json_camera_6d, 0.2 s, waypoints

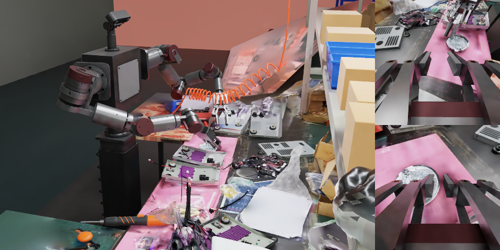R 153 114 2097, 44 47 77, 79 21 -58, 19. L 195 -9 2240, 4 84 -54, -100 2 -5, 37. Camera 855, 0 -94 -34
{"right": {"position": [0.153, 0.114, 2.097], "rotation": [0.434, -0.856, 0.281, 0.789, 0.211, -0.577], "gripper": 0.019}, "left": {"position": [0.195, -0.009, 2.240], "rotation": [0.028, -0.542, -0.840, -0.999, 0.021, -0.046], "gripper": 0.037}}

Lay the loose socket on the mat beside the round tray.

{"right": {"position": [0.153, 0.114, 2.097], "rotation": [0.440, -0.854, 0.277, 0.783, 0.214, -0.585], "gripper": 0.022}, "left": {"position": [0.195, -0.009, 2.240], "rotation": [0.028, -0.543, -0.839, -0.999, 0.020, -0.046], "gripper": 0.038}}
